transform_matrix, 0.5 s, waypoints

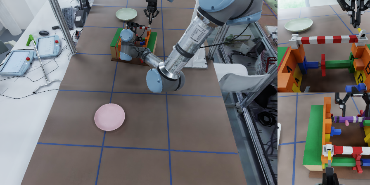R 336 -201 207, 9 51 -85, 98 -18 -1, 15. L 460 -21 165, -11 -75 -65, -99 16 -3, 76. Camera 377 1112 1026, 3 -58 -82, -100 -4 0
right matrix: 0.155 0.984 0.086 0.336 0.840 -0.177 0.513 -0.201 0.520 -0.008 -0.854 0.207; gripper: 0.015
left matrix: -0.129 -0.986 -0.106 0.460 -0.642 0.165 -0.749 -0.021 0.756 -0.028 -0.654 0.165; gripper: 0.076

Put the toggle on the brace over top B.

right matrix: 0.145 0.985 0.089 0.336 0.845 -0.170 0.506 -0.195 0.514 0.002 -0.858 0.206; gripper: 0.000
left matrix: -0.128 -0.986 -0.106 0.460 -0.643 0.164 -0.748 -0.020 0.755 -0.027 -0.655 0.165
